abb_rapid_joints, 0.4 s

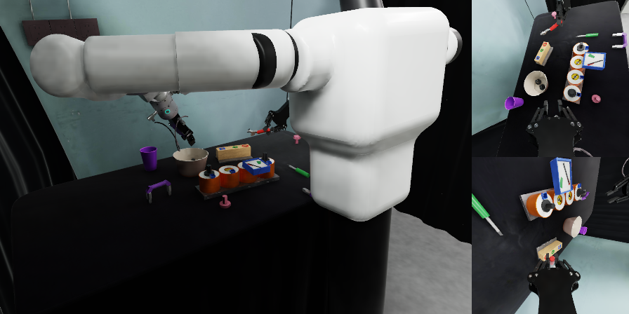R joints 90 50 -114 -71 -21 -43 8, 531 -161 140, 26 65 -72, 19 70 69, 14. L joints -97 64 106 -105 -43 24 -32, 470 187 189, 38 -49 -78, -92 -26 -29, 30. Camera -438 532 525, 80 -46 -39, -50 -87 -1
T_ROB_R: MoveAbsJ [89.6,50.2,-113.9,-71.1,-21.1,-43.4,8.1], vmax, fine, tool0;
T_ROB_R: g_MoveTo 13.7;
T_ROB_L: MoveAbsJ [-97.0,64.5,105.7,-105.3,-43.4,24.4,-32.4], vmax, fine, tool0;
T_ROB_L: g_MoveTo 29.6;

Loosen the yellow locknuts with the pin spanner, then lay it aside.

T_ROB_R: MoveAbsJ [88.4,51.1,-111.9,-73.0,-0.9,-46.9,16.0], vmax, fine, tool0;
T_ROB_R: g_MoveTo 0.0;
T_ROB_L: MoveAbsJ [-97.3,65.9,108.0,-105.8,-30.6,10.0,-35.0], vmax, fine, tool0;
T_ROB_L: g_MoveTo 31.2;
